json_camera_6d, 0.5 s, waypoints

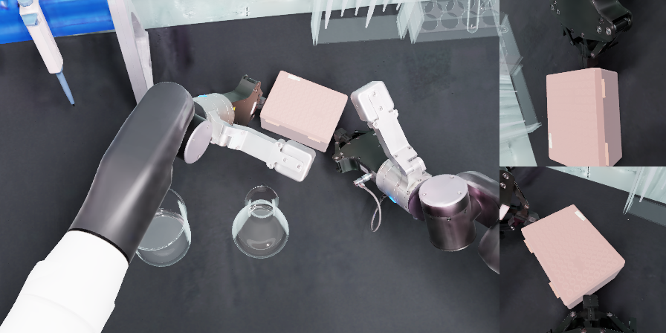R 143 -46 1055, -42 -42 81, 85 -49 18, 0. L 13 -102 1062, 43 -21 88, -32 87 37, 0. Camera 1005, 0 -36 -93
{"right": {"position": [0.143, -0.046, 1.055], "rotation": [-0.322, -0.763, -0.560, 0.851, -0.493, 0.183], "gripper": 0.000}, "left": {"position": [0.013, -0.102, 1.062], "rotation": [0.840, 0.443, -0.312, -0.324, 0.872, 0.367], "gripper": 0.000}}

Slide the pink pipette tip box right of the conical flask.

{"right": {"position": [0.174, -0.012, 1.045], "rotation": [-0.318, -0.764, -0.562, 0.848, -0.494, 0.192], "gripper": 0.000}, "left": {"position": [0.059, -0.079, 1.053], "rotation": [0.775, 0.530, -0.343, -0.432, 0.842, 0.324], "gripper": 0.000}}
